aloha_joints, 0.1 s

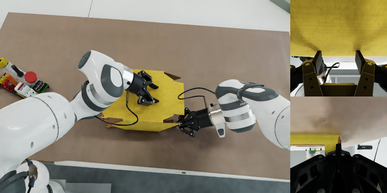R joints 5 -4 12 -155 81 119 33, 314 -115 43, -15 85 -51, -99 -16 2, 0. L joints 38 -11 -79 -133 -77 138 -76, 415 -28 136, 5 -69 -72, 100 7 1, 61. Camera 8 1 965, 43 2 -90, 7 -100 2
[0.660, -0.185, -1.376, -2.318, -1.341, 2.417, -1.320, 0.70, 0.082, -0.063, 0.202, -2.713, 1.416, 2.069, 0.584, 0.00]

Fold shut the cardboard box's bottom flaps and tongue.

[0.651, -0.215, -1.379, -2.363, -1.326, 2.422, -1.325, 0.69, 0.069, 0.044, 0.187, -2.639, 1.415, 2.017, 0.513, 0.00]
